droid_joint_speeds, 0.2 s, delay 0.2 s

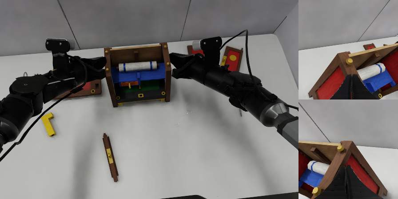R joints 15 109 -70 -75 -26 88, 491 -97 219, 70 61 -38, 44 -78 -44, 0. L joints -12 106 -76 -78 28 65, 490 104 230, 63 -60 -50, -43 -80 42, 0. Camera 156 6 760, 37 -4 -93, -9 -100 1

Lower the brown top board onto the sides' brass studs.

[-0.08, -0.09, 0.12, -0.03, -0.05, -0.03, 1.00, 0.18, -0.16, 0.34, -0.05, -0.03, 0.18, 0.87]
